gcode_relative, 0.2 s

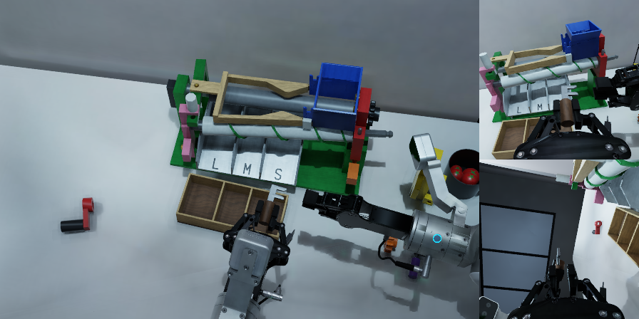R 541 -50 167, 16 99 1, 19 -2 -98, 14. L 510 11 169, 99 -13 -11, -13 -99 -2, 15. Camera 103 -15 1043, 48 8 -87, 15 -99 0

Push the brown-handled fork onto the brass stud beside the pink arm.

T1 G91 G1 X0.6 Y6.9 Z0.2 A-0.4 B0.7 C0.3 S14.7
T2 G91 G1 X0.0 Y0.0 Z0.0 A0.0 B0.0 C0.0 S0.0
